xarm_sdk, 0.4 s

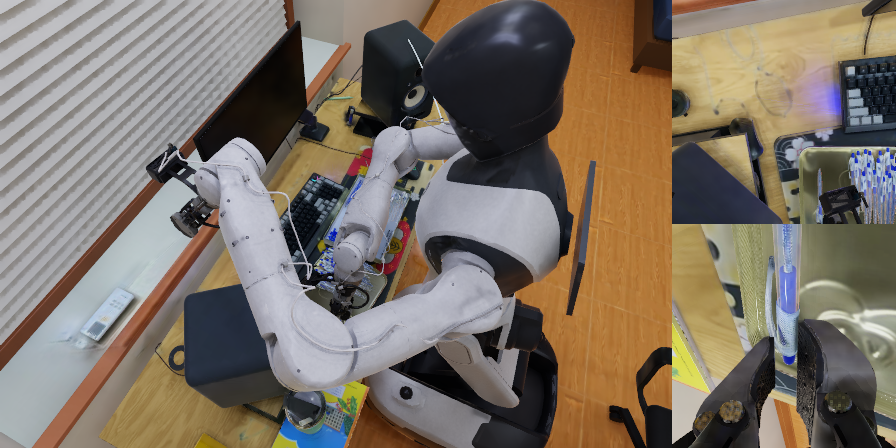R 250 211 42, 1 43 -91, -9 -90 -42, 10. L 559 243 439, 57 -8 -82, -14 -99 0, 120. Camera 78 581 1132, 24 -50 -83, -91 -42 -1
right.set_servo_cartesian([250.1, 211.2, 42.0, -154.9, 1.4, -4.7])
right.set_gripper_position(70)
left.set_servo_cartesian([559.4, 243.3, 438.9, -179.8, -35.4, -8.3])
left.set_gripper_position(850)

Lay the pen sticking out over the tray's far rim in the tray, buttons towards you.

right.set_servo_cartesian([246.8, 218.7, 17.6, -155.1, 1.1, -4.8])
right.set_gripper_position(0)
